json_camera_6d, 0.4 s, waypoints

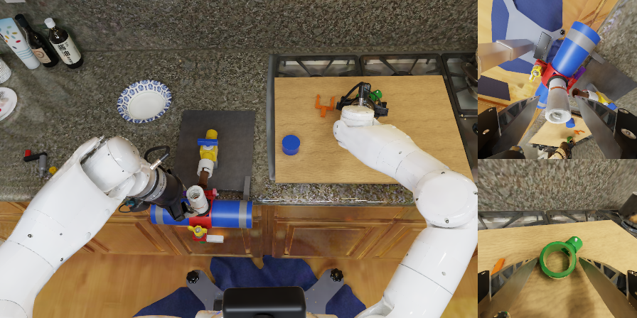R 398 -183 1164, 37 -36 86, 93 19 -32, 71. L -122 105 921, 35 31 88, -44 -78 45, 65. Camera 1031, -7 -48 -87
{"right": {"position": [0.398, -0.183, 1.164], "rotation": [0.043, -0.914, -0.404, 0.929, 0.186, -0.321], "gripper": 0.071}, "left": {"position": [-0.122, 0.105, 0.921], "rotation": [-0.828, 0.543, 0.136, -0.438, -0.780, 0.446], "gripper": 0.065}}

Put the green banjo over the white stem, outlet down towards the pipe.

{"right": {"position": [0.399, -0.183, 1.165], "rotation": [0.041, -0.915, -0.402, 0.928, 0.184, -0.323], "gripper": 0.068}, "left": {"position": [-0.121, 0.105, 0.921], "rotation": [-0.829, 0.543, 0.135, -0.439, -0.780, 0.446], "gripper": 0.064}}
